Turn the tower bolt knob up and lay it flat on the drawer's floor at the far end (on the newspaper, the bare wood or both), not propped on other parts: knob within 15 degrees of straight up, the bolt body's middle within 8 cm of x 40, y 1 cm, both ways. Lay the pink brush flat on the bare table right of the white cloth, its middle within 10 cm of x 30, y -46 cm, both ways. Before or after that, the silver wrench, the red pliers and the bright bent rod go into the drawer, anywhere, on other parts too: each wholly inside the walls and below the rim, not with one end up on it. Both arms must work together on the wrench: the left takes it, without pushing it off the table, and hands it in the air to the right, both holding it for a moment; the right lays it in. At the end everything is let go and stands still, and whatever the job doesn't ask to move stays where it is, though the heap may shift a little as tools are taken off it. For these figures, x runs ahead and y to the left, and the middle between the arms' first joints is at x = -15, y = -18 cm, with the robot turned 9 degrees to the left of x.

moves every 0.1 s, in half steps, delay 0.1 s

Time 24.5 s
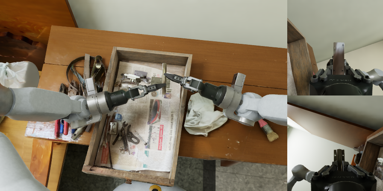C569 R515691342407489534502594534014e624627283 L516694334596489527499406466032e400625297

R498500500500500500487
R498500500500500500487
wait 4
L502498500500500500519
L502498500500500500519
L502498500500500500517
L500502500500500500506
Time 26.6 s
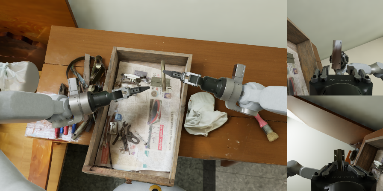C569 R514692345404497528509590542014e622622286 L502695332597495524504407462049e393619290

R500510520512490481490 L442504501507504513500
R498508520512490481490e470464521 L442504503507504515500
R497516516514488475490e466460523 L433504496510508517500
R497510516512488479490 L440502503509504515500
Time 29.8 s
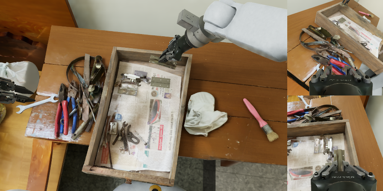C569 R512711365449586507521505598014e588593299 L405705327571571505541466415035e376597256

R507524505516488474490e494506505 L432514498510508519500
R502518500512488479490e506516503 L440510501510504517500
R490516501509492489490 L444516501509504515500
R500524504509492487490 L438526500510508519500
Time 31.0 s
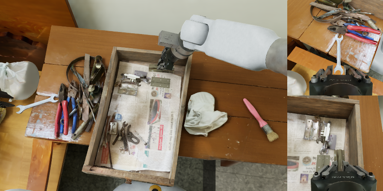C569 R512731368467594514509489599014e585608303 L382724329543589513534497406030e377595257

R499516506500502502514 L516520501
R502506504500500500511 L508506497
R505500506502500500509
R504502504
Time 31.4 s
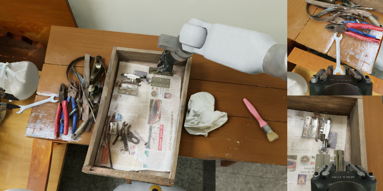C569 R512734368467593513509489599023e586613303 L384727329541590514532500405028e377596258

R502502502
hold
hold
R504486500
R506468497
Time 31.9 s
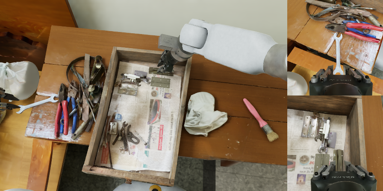C569 R513734368467593514509488599023e587612303 L384728329541590514532500405028e377596258

R509444493
R509432491
R505442491e529474487
R503452492e527482488
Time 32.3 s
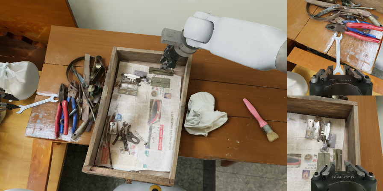C569 R515724367468594514509488599023e590606301 L384728329540590514532500405028e377596258

R503460490
R503462494
R504468496
R504474496
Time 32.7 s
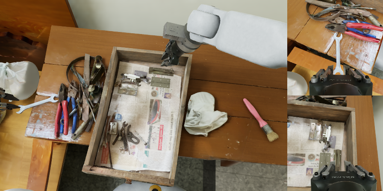C569 R515716366467593514509488599023e594602299 L384728329540590514532500405028e377596258

R502484496
R502488496
R502488496
R502486498
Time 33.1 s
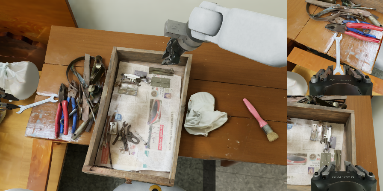C569 R516713366467593514509488599023e595600298 L384728329540590514532500405028e377596258

R502488498
R502488496
R502488496
R500492498
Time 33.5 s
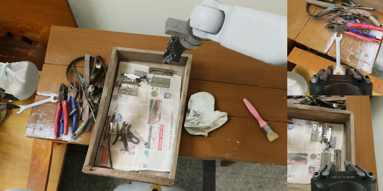C569 R516710365467593514509488599023e596598298 L384728329540590514532500405028e377596258

hold
hold
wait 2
L504518502500498500500
L508534501500496500500
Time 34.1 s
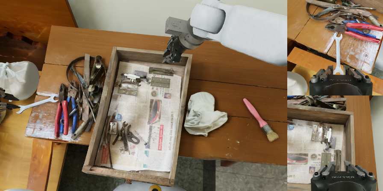C569 R516710365467593514509488599023e596598298 L384728329540591514532500405028e377597258

L514546499
L514546501498496498500
L512536505
L510528505
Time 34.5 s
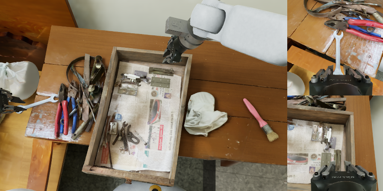C569 R516710365467593514509488599023e596598298 L387736329540590514534499406028e375603258

L505514506502500500472
L500506502502500500472
L500502500500500500481
L500502500500500500488
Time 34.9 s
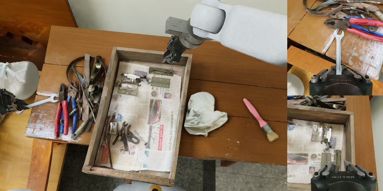C569 R516710365467593514509488599023e596598298 L388739330540590514535500406013e375606258

L500502498500500500488
L498502498500500500488
L492486497
L485470493
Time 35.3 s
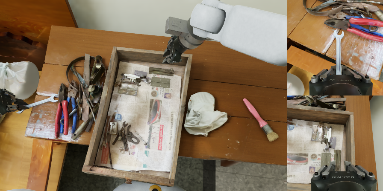C569 R516710365467593514509488599023e596598298 L387739329540590514535500406013e375605258

L486442495
L488426497
L494416499
L502416500
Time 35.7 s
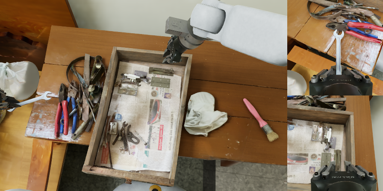C569 R516710365467593514509488599023e596598298 L384727328540590515535500406013e377596257

L506432501
L506452499
L506478497
L504490502
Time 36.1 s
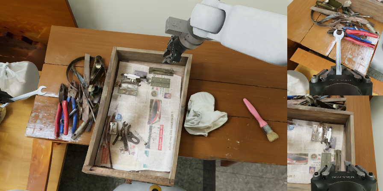C569 R516710365467593514509488599023e596598298 L384716328540591514535500406013e380586256

L504498502
L504498502
L504498502
L504498502
L504498500
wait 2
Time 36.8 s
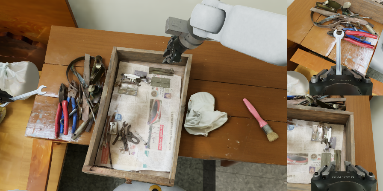C569 R516710365467593514509488599023e596598298 L385715328540590514535499406013e380585256

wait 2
R499496492498500502500 L518496500
R501492484 L538492501500504500490
R500490482 L560488501500508500490
R498492482500500502500 L570488500500510500490
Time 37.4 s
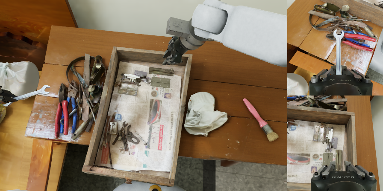C569 R516709363467593513510489599023e598597297 L389714328540590514533500406013e381583256

R499494486 L568488500500508500490
R500492482498500502500 L570488498500508500490
R498488478498500504500e507480491 L572488498500510500490
R498488474e507476489 L576488499500510500490
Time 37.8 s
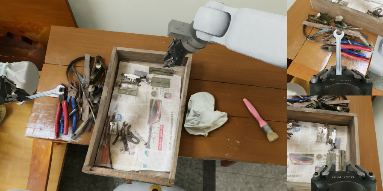C569 R516707360465593513510490599023e600596295 L403711329541590512528500404013e384579257

R503492472498500502500 L574490499500510500490
R503490470 L576490497498510500490e502496502
R503490472498500504500 L574490495498510500490e502498502
R497488470498498504505 L578490497500510498490
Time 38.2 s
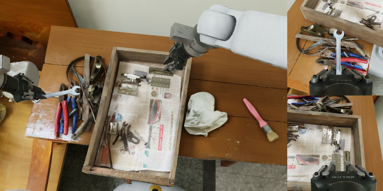C569 R516705354463592512510492599023e602592293 L417709329542591509522499402013e385576258

R497488468498498504505e507476487 L576492497500510500490
R495486468498500504500e503472488 L576492497500510500490
R501492468498500502500 L576492497500510500490
R499492466498500504500 L574494497500510500490
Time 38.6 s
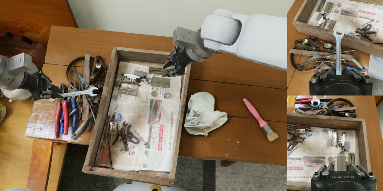C569 R515702348460591510510493599028e605588290 L432707329542590506515499401013e387576260

R497492466498500504500 L576494497500510500490e504506518
R495490468498498504500e505478488 L576496497500508500490e504508522
R495488468498498504500e501474488 L576496499500510500490
R499492470498500502500 L574496497500510500490
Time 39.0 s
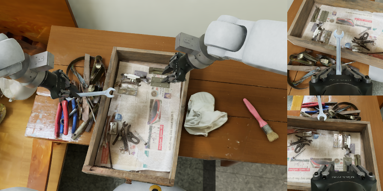C569 R514700342456590509510495599028e608586288 L447705328542591503509499400013e389576264

R497494468496500504500 L574496499500510500490
R497496468 L574500497500510500490
R495494470498500504500e503482488 L574498499500510500490e519506536
R493492470498500504505e499478488 L574500497500508500490e519508536
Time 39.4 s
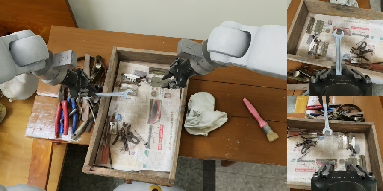C569 R513698336454588508511497599028e609584285 L462704329543591500502500400013e394575272

R498496474498500502505 L574500499500508500490
R496496472 L572500498500510500490
R499498484 L542500498500506500490
R499498490500500502500 L536502499500504500490
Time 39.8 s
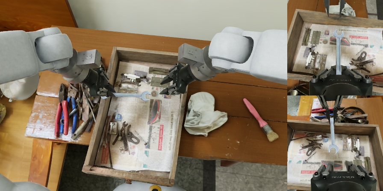C569 R512697331452588507511498599032e610581283 L476704328543590498496500400013e399575280

R499498492 L540502500500504500490
R497498490e494486497 L544500502500506500490
R497498492e490484499 L534500503
R502502496500498500500 L526502504500502502490
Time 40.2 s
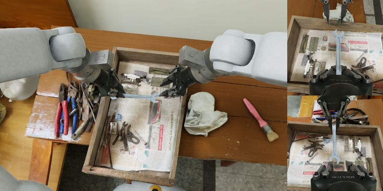C569 R512696329451587507511498599032e610580283 L484704328543590496493499400013e404574284

R500502496 L516500503e503508510
R502502496 L512500503502502500490e499510506
R501502494 L512500503
R499502494 L512502503
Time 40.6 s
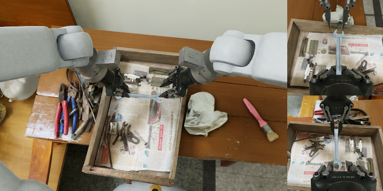C569 R511696328451587506510499599032e610579282 L488704328542590496492499400013e405575286

R500502496498500500500 L512502501500502500490
R500500496 L512502501
R500500496e496490498 L512500503
R500500496 L510500503500502500490
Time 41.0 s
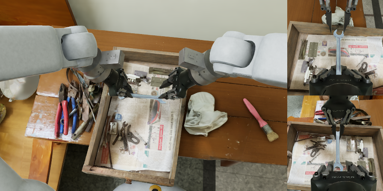C569 R511696327451587506510499599032e610579282 L490704328543590495490499400013e407575288

R502502498 L504500504
hold
hold
hold
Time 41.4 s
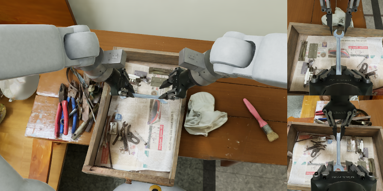C569 R511695326451587506510499599032e609578282 L491704328542590495490499401013e408575288

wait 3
R494512501500502502500
R486524501
R482530496
R484526499
R486520501
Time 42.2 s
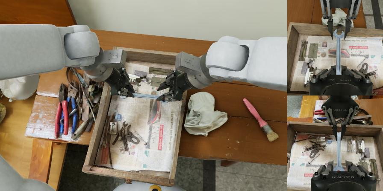C569 R509700326450587506511499599032e608581284 L491704328542590495490499401013e408575288

R488516501
R490510501
R492506501
R490506501
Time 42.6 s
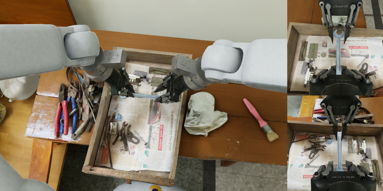C569 R507703327450587506511499599032e606583287 L491704328542590495490499401013e408575288

R490508501
R490510501
R492510503
R494504501502500502468
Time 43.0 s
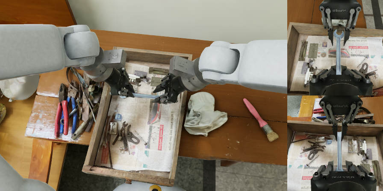C569 R506705327450587506511500599032e605584288 L491704328542590495490499401013e408575288

R496500500502502502468
R498500498500500500478
R498498500500500500489
R498498500500500500489
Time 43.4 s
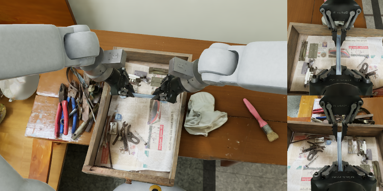C569 R506705327450586507512499599012e605584288 L491704328542590495489499401013e408575288

R498498500500500500489
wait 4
L500500500500500500524
L500500500500500500524
L500500500500500500520
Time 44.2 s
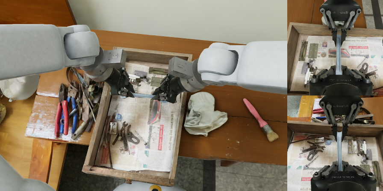C569 R505705327450586507512499599012e605584288 L491704328542590495489499401022e408575288

L500500500500500500506
hold
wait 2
L490482501
L480464502
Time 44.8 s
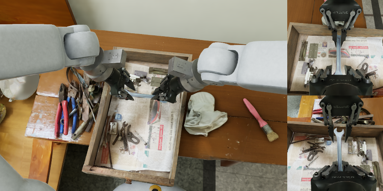C569 R505705327450586507511499599012e605585288 L491703328543590495489499401035e407575287

R509516507 L462466501500488500500
R515530515 L449480495498476498500
R524550526 L449494487496470496500
R525558532 L455502488498470496500
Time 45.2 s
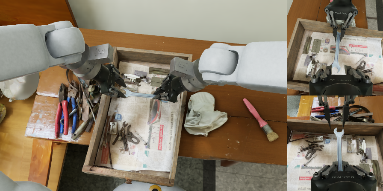C569 R507709329450586507511499599012e605587289 L483698328544590499501498400035e400574279

R525552528498498498490e507548515 L465504489498476498500
R518556520e507554515 L467504489496476496500e456524458
R510564521 L463504491498474496500e456526452
R509564515 L463506491498476496500
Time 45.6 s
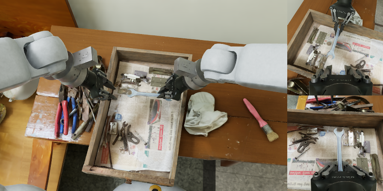C569 R511720334450586506510499599012e605596293 L475699327546589506520496402035e390578270

R507562507 L461506487496472496500
R504560504 L449506489496464496500
R502550498 L446508485496462496500e474502436
R502538500e506540503 L448508485495462494500e491482445
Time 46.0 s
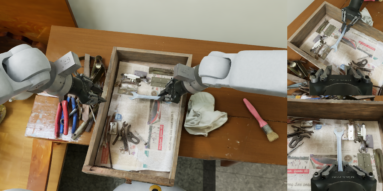C569 R512732335450586506510500599012e604604296 L466700325546588514542493409035e382583258

R500518502500498500519e510528499 L442510485496462496500
R498504500500500502519 L443512487496462496500
R498498504502500500516 L447510487496464496500
R500500500500500500505 L447510487496462496500e515462469
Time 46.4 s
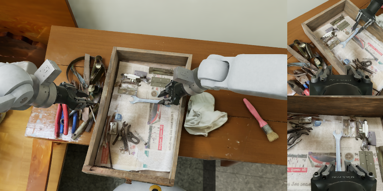C569 R512735335450586505510500599027e605608296 L455702323543587524565488425035e381579247

R502482498 L447512487496462496500e516462472
R504464498 L444514485496462496500
R508440499 L451512488496466496500
R512428497e534462473 L457512490496470498500
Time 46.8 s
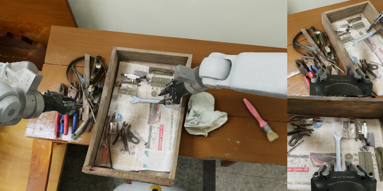C569 R513731335450586505510500600029e606606295 L444704321539586533582484445035e383573241

R510434499e532468475 L465510491498476498500
R516438497 L467508491498478498500
R525436492 L465508491498474496500
R530434493 L465508493498474496500
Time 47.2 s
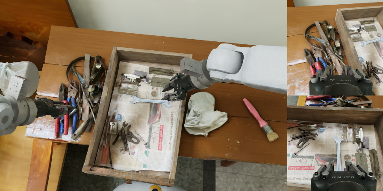C569 R516718334450586505510500600029e612599290 L436706320534586538591481462035e384571239

R541444490 L465512491496476498500
R553454487 L463514493496474498500
R559462489 L465514495498476498500
R563472486 L470518499498476498500
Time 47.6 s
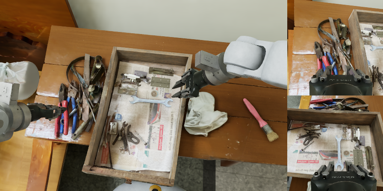C569 R524707332450586505510500600029e619592281 L429708318528586542596478480035e385570237

R569478484 L474524502498474498500
R571484484e549498447 L478526502498474496500
R569484484e547502448 L484530505498474496500
R569484484 L489534513496474498500
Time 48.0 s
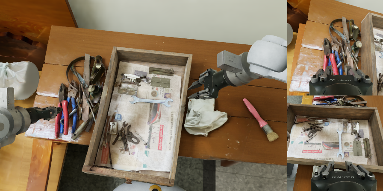C569 R538703329450586505509500600029e628589272 L424713319522587545597476499035e383573237

R567486486 L495534512496476496500
R561488486 L497526514498480496500
R551490489 L499522512498484498500
R541490490 L501516512500488500500
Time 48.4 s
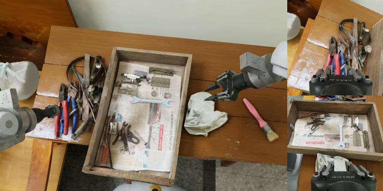C569 R550700326450586505510500600029e635589263 L423719321516587546595474515035e379581240

R534492493 L501512508500490500500
R528494494 L500510504500492498500
R518498494 L502506504
R514500497 L498504502
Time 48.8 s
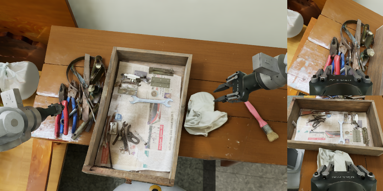C569 R556699325450586505510500600029e638588258 L424721323514587547594473521035e377585241

R514498495
R516498497
R514498497
R514500497
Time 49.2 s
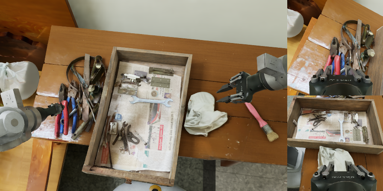C569 R558698324450586505510500600029e639589256 L423722323514587547594473522035e377585241

R514498497
R512498497
R506500499
hold
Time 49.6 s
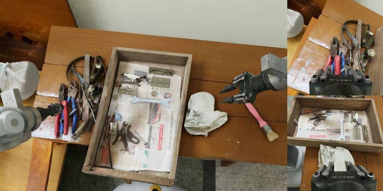C569 R560698324450586505510500600029e639589254 L423722323514587547594473522035e377586241

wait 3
L503518510500496502500
L504536520500494502500
L508546525500494500500
L503546530
